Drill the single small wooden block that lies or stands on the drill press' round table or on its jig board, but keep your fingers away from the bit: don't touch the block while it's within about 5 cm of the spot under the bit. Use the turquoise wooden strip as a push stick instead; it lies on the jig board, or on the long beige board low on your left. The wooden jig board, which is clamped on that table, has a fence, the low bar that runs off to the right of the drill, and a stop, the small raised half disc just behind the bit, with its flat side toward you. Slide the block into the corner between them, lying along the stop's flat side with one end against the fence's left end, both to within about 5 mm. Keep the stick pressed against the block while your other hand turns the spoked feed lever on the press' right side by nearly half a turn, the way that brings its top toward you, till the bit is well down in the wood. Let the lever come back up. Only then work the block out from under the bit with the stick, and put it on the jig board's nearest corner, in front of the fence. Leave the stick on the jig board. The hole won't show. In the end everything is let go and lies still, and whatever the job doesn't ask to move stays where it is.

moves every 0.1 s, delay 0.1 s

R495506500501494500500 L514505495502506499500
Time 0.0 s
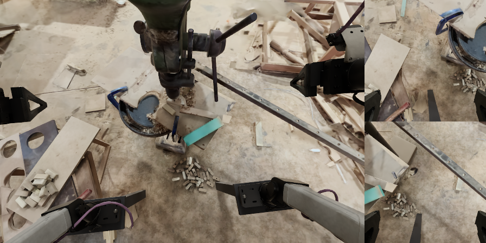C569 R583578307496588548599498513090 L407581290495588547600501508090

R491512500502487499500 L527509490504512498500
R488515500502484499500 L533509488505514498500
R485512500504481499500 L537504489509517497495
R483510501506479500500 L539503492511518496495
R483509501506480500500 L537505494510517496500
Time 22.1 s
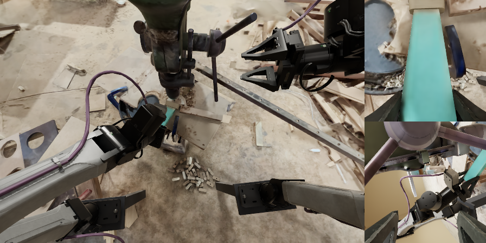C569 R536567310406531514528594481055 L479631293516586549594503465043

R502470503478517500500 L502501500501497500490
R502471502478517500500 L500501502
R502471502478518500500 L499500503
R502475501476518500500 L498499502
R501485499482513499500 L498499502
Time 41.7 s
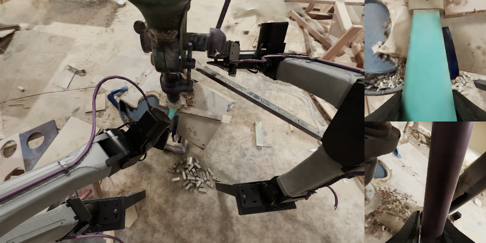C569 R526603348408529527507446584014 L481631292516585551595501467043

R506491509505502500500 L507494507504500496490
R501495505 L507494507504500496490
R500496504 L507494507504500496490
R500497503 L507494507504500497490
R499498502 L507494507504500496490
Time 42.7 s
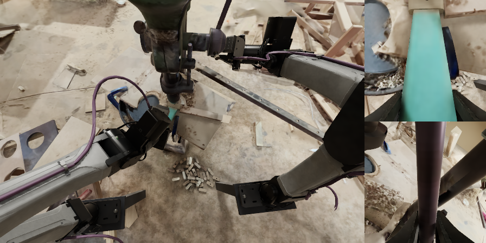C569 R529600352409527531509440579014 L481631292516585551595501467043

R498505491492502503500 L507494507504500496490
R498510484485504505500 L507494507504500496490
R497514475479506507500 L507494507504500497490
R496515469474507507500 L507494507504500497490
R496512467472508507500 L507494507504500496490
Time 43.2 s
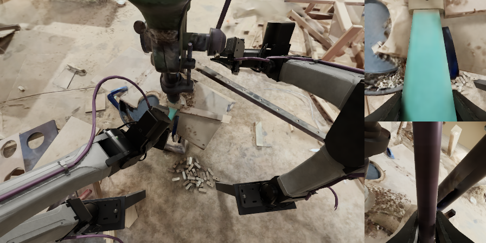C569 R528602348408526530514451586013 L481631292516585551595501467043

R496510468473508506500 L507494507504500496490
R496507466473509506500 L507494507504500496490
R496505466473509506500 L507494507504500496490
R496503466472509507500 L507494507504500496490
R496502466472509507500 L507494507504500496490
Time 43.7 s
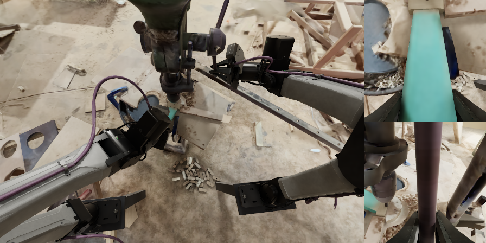C569 R527605338408527529524479595013 L481631292516585551595501467043

R496503466472510506500 L507494507504500497490
R497503466472510506500 L507494507504500496490
R498503467471511505500 L507494507504500496490
R499505468470511505500 L507494507504500497490
R499505468469511504500 L507494507504500497490
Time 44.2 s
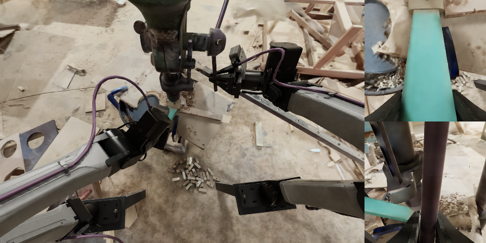C569 R525600326408526529533514593014 L481631292516585551595501467043

R499504468469511504500 L507494507504500496490
R500503469469512504500 L507494507504500496490
R500503469469512503500 L507494507504500497490
R500501470469511503500 L507494507504500496490
R500501471469511503500 L507494507504500496490
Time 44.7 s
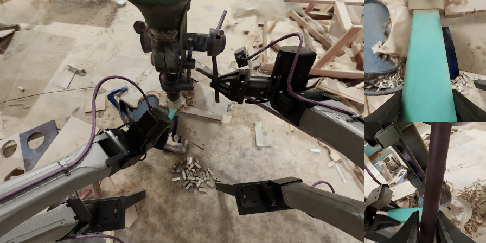C569 R524593316408527530540546580015 L481631292516585551595501467043

R499500472469510503500 L507494507504500497490
R499499473469510503500 L507494507504500497490
R499498474468509503500 L507494507504500496490
R499496474468508503500 L507494507504500496490
R499495476468508503500 L507494507504500497490
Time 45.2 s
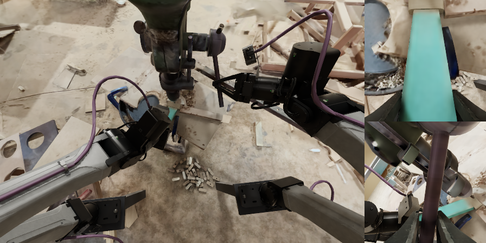C569 R524584310410528533543571556016 L481631292516585551595501467043

R498494476468507503500 L507494507504500497490
R498493478469507503500 L500498501501500500490
R499493479469507504500 L494503494498500503490
R499492480469507504500 L494503495498500503490
R498491481470507504500 L494502495498500503490
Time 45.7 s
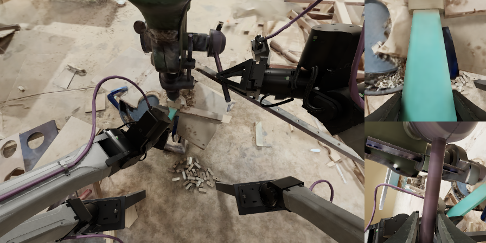C569 R524573308412531535541588524016 L481631292516585551595501467043

R498491483470507504507 L494502495498500503490
R498492484469505504500 L494502495498500503490
R497492485469504505500 L494502495498500503490
R496491486470504506500 L494502495498500503490
R495491487471503506500 L494502495498500503490
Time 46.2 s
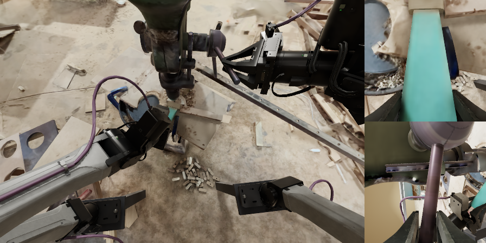C569 R525564310415535539534594489016 L481631292516585551595501467043

R495490488471503507500 L494502495498500503490
R495489489471503508500 L494502495498500503490
R494489490472503508500 L495502495498500502490
R494489491472503508500 L495502495
R494489491473503508500 L495503495
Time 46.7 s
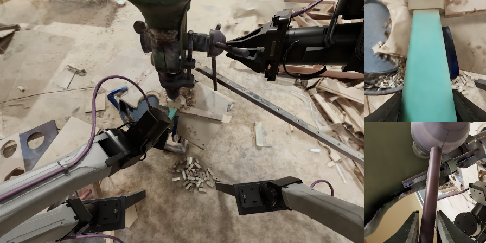C569 R525556314417539539520587456016 L481631292516585551594502467043

R494493488480500507500 L496502496
R493494488482499506500 L497502496
R493494488483498506500 L498501497
R493493489483498506500 L499500498
R493496486488496505500
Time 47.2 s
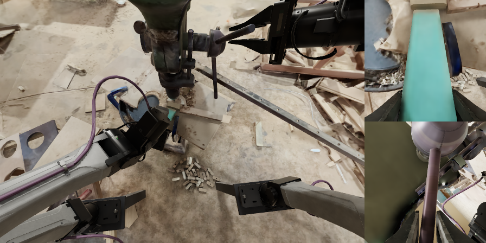C569 R526552318418542538508575435016 L480632291514586550594503467043

R493497485489496505500
R492496486490496505500 L499502499
R493495487488496505500 L499502499
R493495488488497506500 L499502499
R492494489490497506500 L499502499
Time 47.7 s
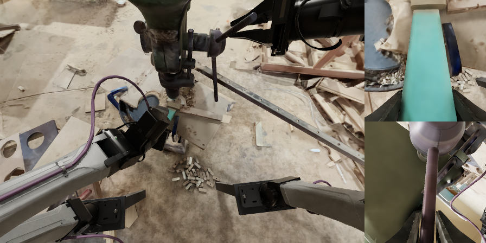C569 R526551319418544537502566425014 L480631291515586550594503467043

R493496491493496505500 L499502499
R494499493496496503500 L500502499
R494501494497496502540 L500502499
R494501495498496502540 L500502499
R494508492496496501530
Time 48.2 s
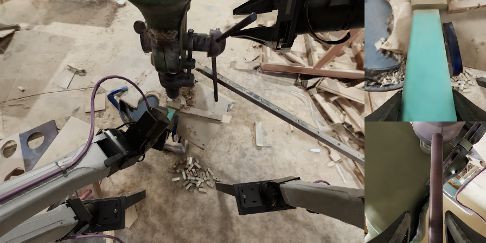C569 R526547319417542536499564423032 L480632291514586550595503467043

R494519489491495500509
R494521489490496499500
R496518490491497499500
R498512492493498499500
R498508494495498499500
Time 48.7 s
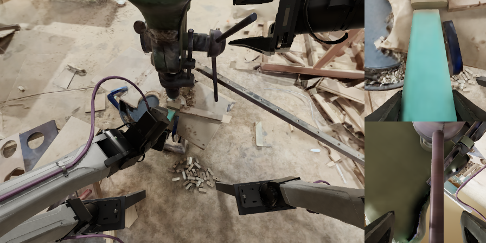C569 R525548319415541535499563423061 L480632291514586549594503467043

R498504496
R498502498
hold
hold
hold
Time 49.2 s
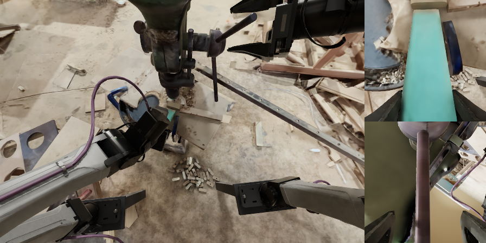C569 R525549317415542531500560420061 L480632291515586549594503467043

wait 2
R501498501
R501498500
R501498500
R500498500
R500498500
R501498500
R509497490499498500500 L497497496503497500490
R518496480497496499500 L494494492505495499490
R528489478499496499500 L493486483508497498490
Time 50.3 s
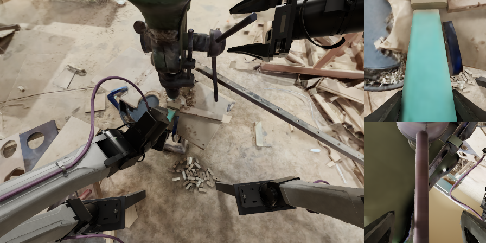C569 R525549316415543530502560420061 L479632291514586550595503468044

R533486481501497499500 L495479480510499496490
R524491485501497499500 L498481485508500497490
R519506488504495497500 L499488495505499498490
R517518490507493494500 L498497500503498501490
R513517493507494495500 L498501500501498502490
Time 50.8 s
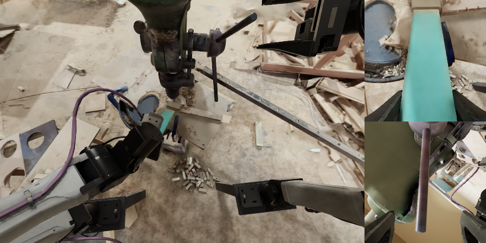C569 R536543312415542532504565424061 L478626285519581556594500467044

R510518492506495495500 L498501500501498502490
R505516489505495496500
R504515488504496497500
R504511489503498498500
R504509490503498498500 L499502500
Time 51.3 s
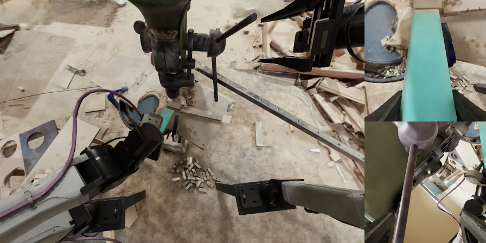C569 R539550310416546529513570430061 L478626285518580557595501468044

R504508492503499498500 L499502500
R505509493503499498500 L499502500
R505510494502499498500
R505508495
R503505496
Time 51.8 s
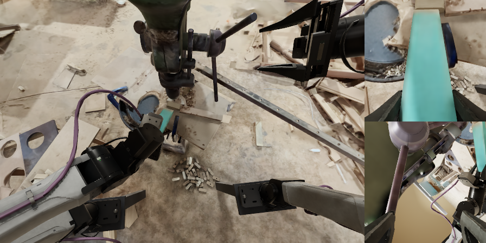C569 R539553308416547529516571432061 L478626285517580558595502469044

R503503496
R503502496
R503502496
R503502496
R502501497
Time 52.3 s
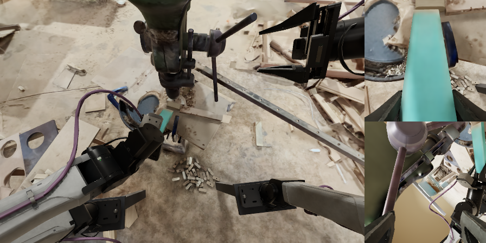C569 R540554308416547529517572433061 L478627285516580557595503469044

R501500498
hold
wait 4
R502513495505497496500 L515497498502499499490
R505524491510494493500 L530494497504497498490
R505525491511493492500 L533492498504497497490
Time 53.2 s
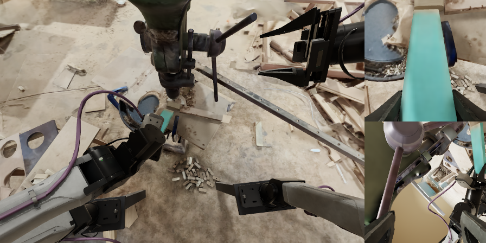C569 R540557306417548528519572434061 L480627284516580557595503468044

R506523493515492491500 L535491501505496496490
R505523494517491490500 L535492503504496496490
R506526493516491490500 L537494504504497497490
R506529492519490488500 L539498512501499498490
R506532491521489487500 L536502521499500499490
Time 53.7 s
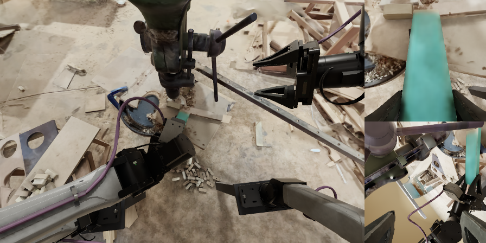C569 R542568301419552526532578446061 L496627282518579559594503467044

R504523495517491489500 L523501520
R504523496518490489500 L509507515497500500490
R503525496520489488500 L498511510495500500490
R502523496515491490500 L499509508496501500490
R502520496515492490500 L496506508497501500490
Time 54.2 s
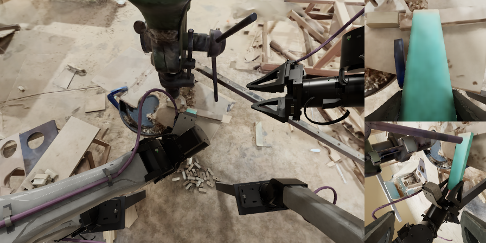C569 R544579296422557527548581466061 L502630288517581557595503468044

R500517498516491490500 L495501507498501500490
R499520496515491490500 L493500508
R499514498512493492500 L493500506499500500490
R499511500511494494495 L495500503
R498510501510495494495 L497500501
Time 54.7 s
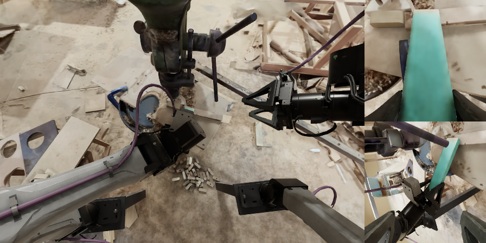C569 R544587294426560529558580483060 L500631290516582555595503469044

R498510500508495494500 L498500500
R498508500508495495500 L498500500
R498508500507496495500 L498500500
R498509499507495495500 L498500500
R497508499507495495500 L498500499
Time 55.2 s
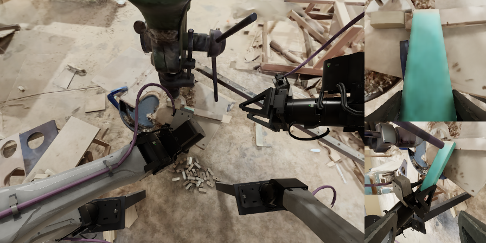C569 R544590293427562530562578491057 L500631291516582555595503468044

R498505501506497496500 L498500499
R498503502504498498500 L498501498
R499500503503499499500 L498501498
R499500503 L499501498
R499500502 L499501498
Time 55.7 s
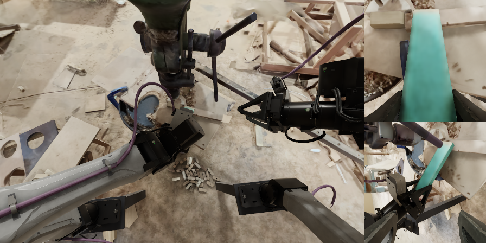C569 R544592292428562531565576497057 L500631291517582555595502468044

R499500502 L499501499
L499501499
hold
hold
hold
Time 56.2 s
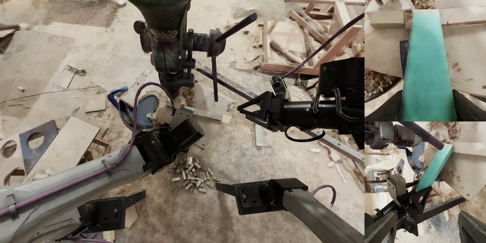C569 R544592292428562532565576499057 L500631291517582555595502468044

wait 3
L497503498498501501490
L495506497497503501490
L488506499496504501490
L481506502495504502490
L475505505495503503490
L472505506496503503490
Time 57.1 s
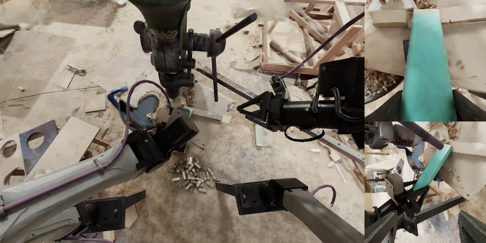C569 R543592292428562531565576499057 L497631291519583553594501465044

L473504506497503503490
L476503505497503502490
L481502505498502502490
L485501504
L488501503
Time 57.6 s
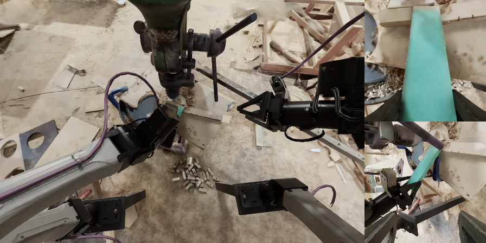C569 R543592292428562531565576499057 L487631294518585550593501464044

L489501503
L489501504499499501490
L489500504
L489500505
L490500504
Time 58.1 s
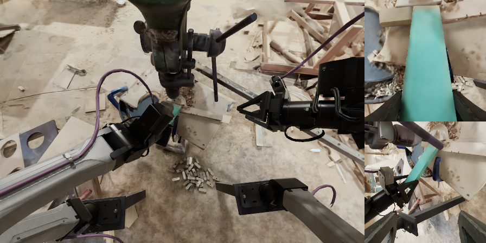C569 R543592292428562531565576499057 L484631295518585549593502463043

L495499504
L501495505
L504493506503500497490
L504493506503499497490
L504493506503499497490
L504493506503499497490
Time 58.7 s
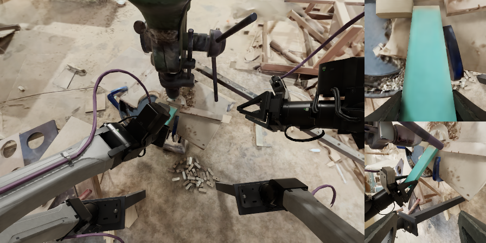C569 R543592292428562531565576499057 L481632294515587547593503464044

L504494506503499497490
L504495506502499498490
L503496504
L502497503
L502497503
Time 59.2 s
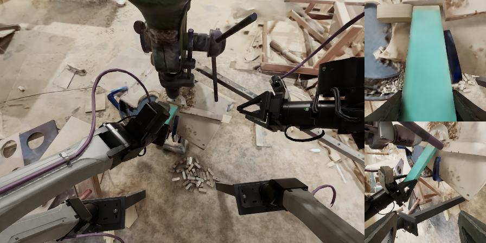C569 R543592292428562531565576499057 L481631295516586549593502464044

L502497503
L502497503
L501498502
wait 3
R498510496506496495500 L501498492503497499490
R495520492511492491500 L501495483505494499490
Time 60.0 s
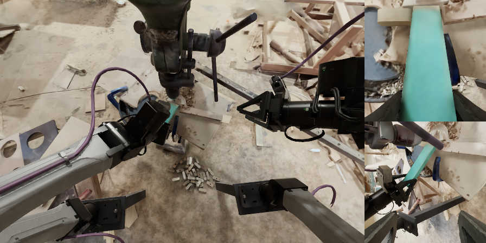C569 R543593292429563531566575499057 L482630296517585549594502465044

R493528489516489488500 L496487475509499498490
R494530491520489487500 L490483468510505498490
R494527495523489486500 L473486482507510499490
R493525499524489486500 L464491497504514500490
R492522501523490487500 L459498511502512502490
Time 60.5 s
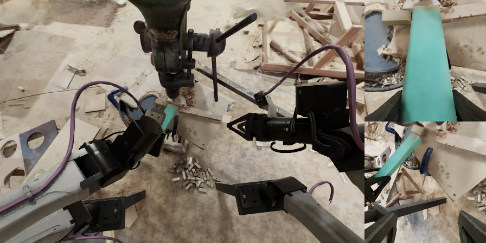C569 R540603286432567530573566520057 L480624288522579556593500463043

R492519504522492488500 L463503513500511503490
R494514506519495490500 L477505507500511502490
R492514506520494490500 L488506512499507501490
R490515505521493489500 L495506519499502501490
R487518502522492488500 L503508528498500501490
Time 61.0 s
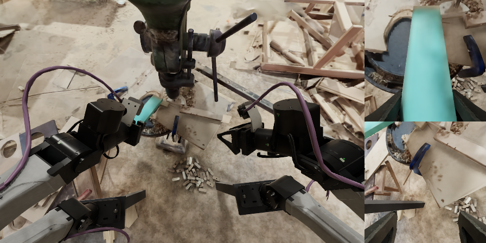C569 R534613282437570535576545547057 L463622296522579558592502462043

R486518503523492488500 L509506534499499500490
R485516506525493488495 L513504535500500500490
R485514508525493489495 L513504532499500500490
R490507510520497493500 L510503521
R491505512518498494500 L508508513498501500490
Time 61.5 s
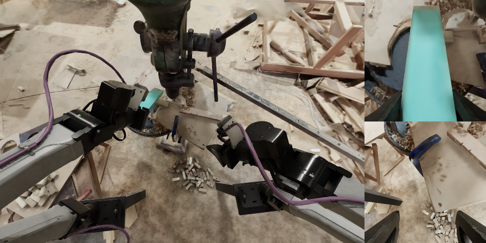C569 R527622277441570539570520569052 L465624309519581556594502465044

R491505510517499494500 L506513506497501500490
R490507507516497494500 L506516505496502501490
R494505507512499496500 L506514504496502500490
R498500509509502499500 L506511503497502500490
R499496509507503501500 L505509502
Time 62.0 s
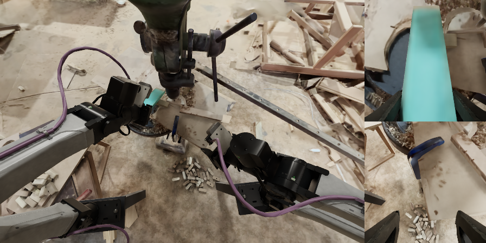C569 R523626278445570545565503576052 L467628312517583553594503465044

R500497507505502501500 L505511501497502500490
R501499505503502501500 L505513501497502500490
R501500504502502501500 L506513501496502500490
R501501504502502501500 L506513500496502500490
R501501504 L506509500
